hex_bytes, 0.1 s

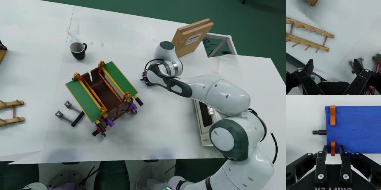R 206 824 504, -1 100 -1, 95 1 31, 35. L -517 514 307, 0 100 0, 76 0 65, 85. Camera 868, 17 89 43, 98 -19 0

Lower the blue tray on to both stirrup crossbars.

800800800800800800977800800800800800800074
